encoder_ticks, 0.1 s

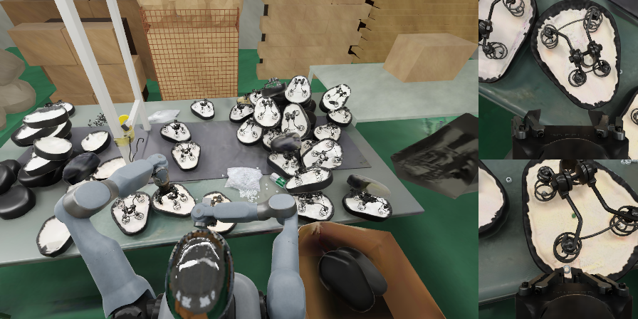R joints 26 78 -72 93 155 3 78, 476 56 93, 31 -4 -95, -12 -99 0, 11. L joints 109 61 -57 -80 154 28 -58, 554 273 223, 5 3 -100, 57 -82 0, 74. Camera -128 -61 1224, 70 -4 -71, -3 -100 2
2339,2940,1231,3112,3816,2085,2937,11,3290,2746,1398,1138,3797,2371,1391,74

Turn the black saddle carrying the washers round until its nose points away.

2334,2941,1229,3105,3810,2083,2933,0,3289,2746,1399,1138,3797,2372,1391,75
